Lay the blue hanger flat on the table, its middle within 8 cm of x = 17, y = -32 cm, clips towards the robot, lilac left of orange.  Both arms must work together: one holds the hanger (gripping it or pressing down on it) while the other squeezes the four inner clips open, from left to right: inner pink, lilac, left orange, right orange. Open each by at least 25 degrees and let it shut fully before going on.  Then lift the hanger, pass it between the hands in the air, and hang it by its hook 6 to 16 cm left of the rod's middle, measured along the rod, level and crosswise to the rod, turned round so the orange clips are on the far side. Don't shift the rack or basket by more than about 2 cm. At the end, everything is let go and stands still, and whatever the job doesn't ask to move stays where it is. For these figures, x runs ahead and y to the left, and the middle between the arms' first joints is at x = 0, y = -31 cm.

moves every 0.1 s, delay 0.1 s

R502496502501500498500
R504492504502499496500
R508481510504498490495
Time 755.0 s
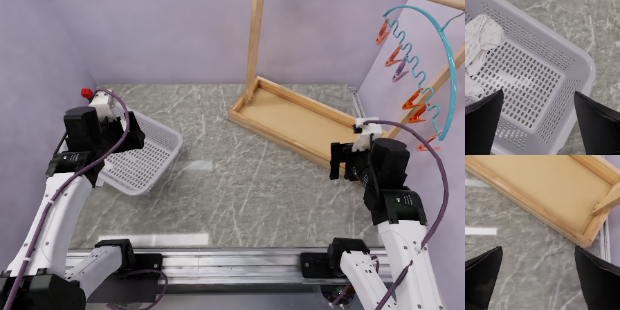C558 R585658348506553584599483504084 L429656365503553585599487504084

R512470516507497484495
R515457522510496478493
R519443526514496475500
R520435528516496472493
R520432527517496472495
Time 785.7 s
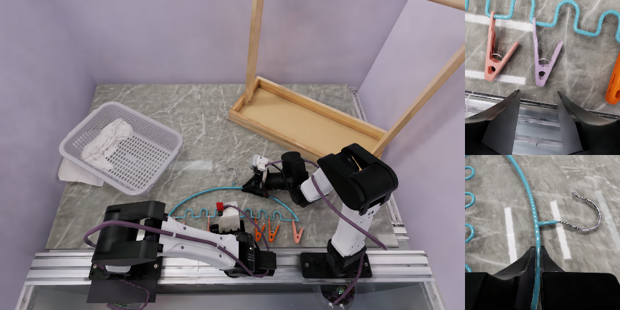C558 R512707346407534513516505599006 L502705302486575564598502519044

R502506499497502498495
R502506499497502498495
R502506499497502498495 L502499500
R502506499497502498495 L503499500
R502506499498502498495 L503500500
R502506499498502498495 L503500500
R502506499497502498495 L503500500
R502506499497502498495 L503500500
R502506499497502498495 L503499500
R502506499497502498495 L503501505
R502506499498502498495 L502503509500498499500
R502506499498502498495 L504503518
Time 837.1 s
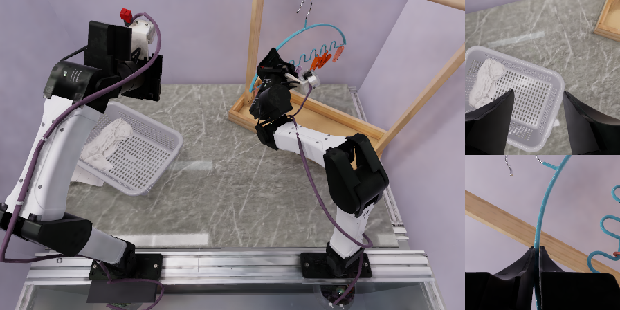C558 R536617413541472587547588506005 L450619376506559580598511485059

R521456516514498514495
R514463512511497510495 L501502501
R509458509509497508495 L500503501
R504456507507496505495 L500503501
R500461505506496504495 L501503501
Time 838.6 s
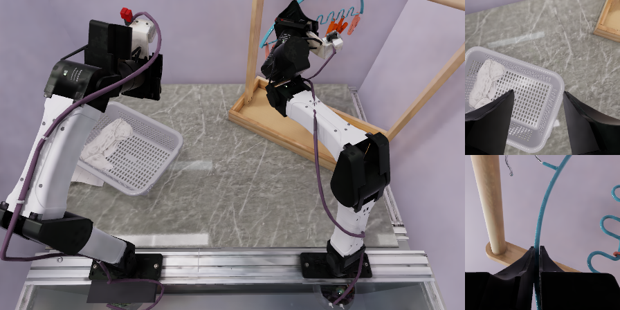C558 R544590419549469582533593515005 L451619376506559580598511485059

R499472497505495501495
R499473497505495501495
R499474497506495501495
R499476497506495501495
R499479498506495501495
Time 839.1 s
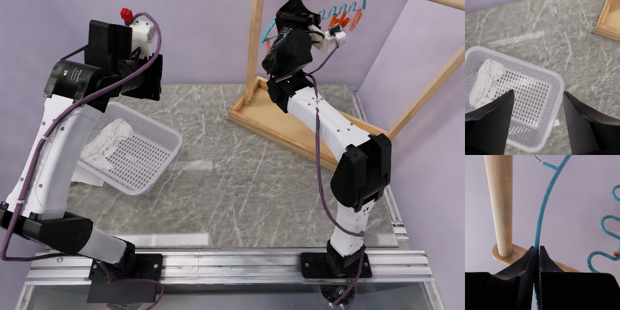C558 R544586419548469582534593515005 L451619376506559580598511485059

R499481498505496501495
R499481498505496502495
R499482498506496502495
R499483498506496502495
R499486498505496501495
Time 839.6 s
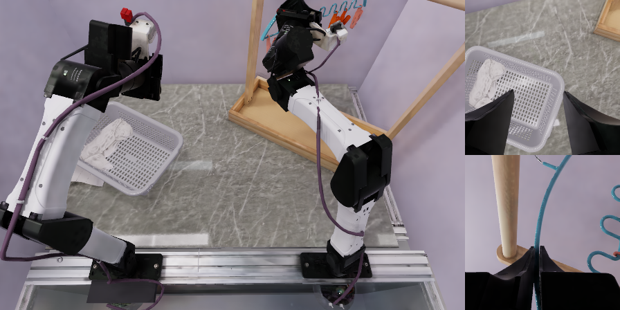C558 R544583419548468582533593517005 L451619376506559580598511485059

R499490499504497501495
R500493499503498501495
R500495498
R500498499
R501499499
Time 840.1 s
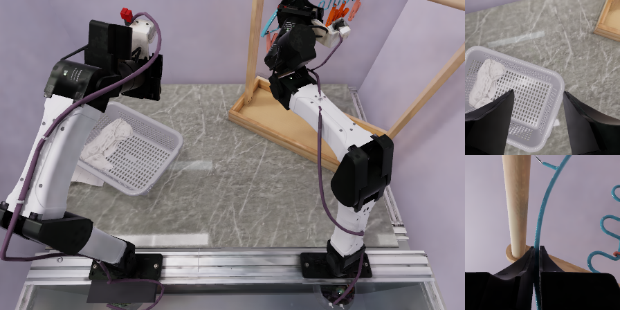C558 R543581419545466583532593521005 L451619376506559580598511485059

R501499499
R501499499
R501499499
R501499499
R501499499
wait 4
R499500498500499500495
R498500497
R494499493500496500495
R491499490501494501495
R489499486501491501495
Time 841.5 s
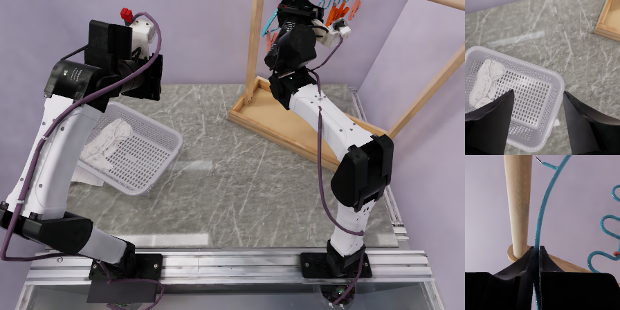C558 R543581419545466582531593522005 L451619376506559580598511485059

R487499483500489500495
R488498481500489500495
R487498480500488499495
R486503482499488499495
R485510484498488498495
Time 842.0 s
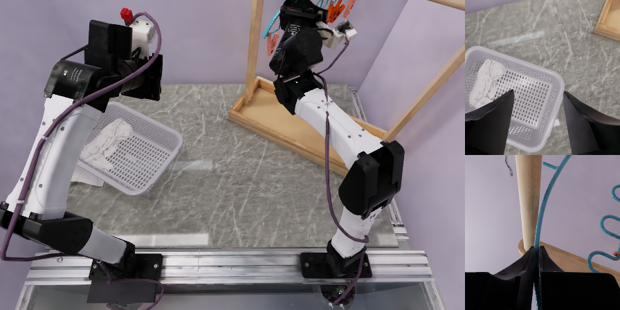C558 R543579414539464585527593526005 L451619376506559580598511485059

R485514486497488498495
R486517487497489498495
R488518486497488499495
R489517485498488499495
R491516484499488499495
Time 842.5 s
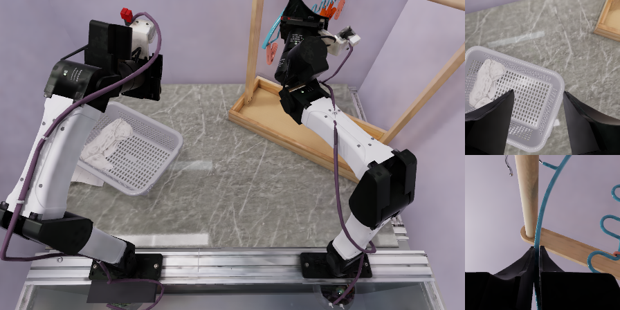C558 R540582410530465589525593528005 L451619376506559580598511485059

R493514484499489500495
R493511487499491500495
R494510488500493500495
R495511489499494500495
R496514489499494500495
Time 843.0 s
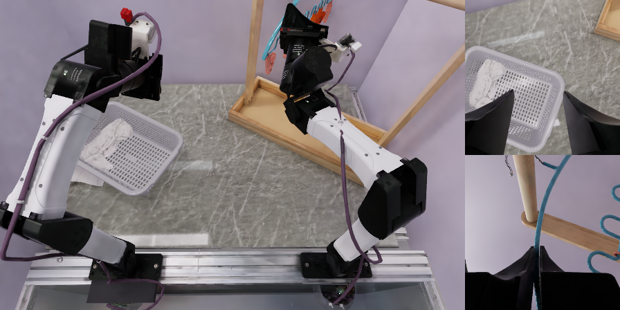C558 R538585406521465592523593530005 L451619376506559580598511485059

R498510490500495501495
R499508489500496501495
R500507489500496501495
R501506490
R501504492
